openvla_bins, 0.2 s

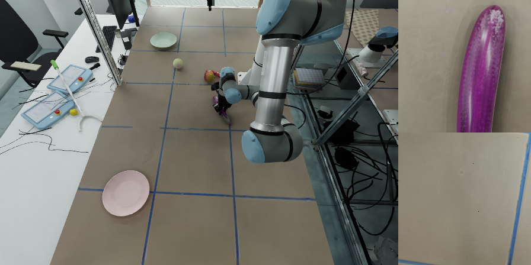R 85 -1030 1676, 7 58 81, -9 -81 58, 87. L 148 -131 1297, 0 57 82, 90 -36 25, 32. Camera 1016, 0 -56 -83

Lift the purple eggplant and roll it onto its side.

129 135 122 128 128 128 223 128 122 121 128 128 128 0
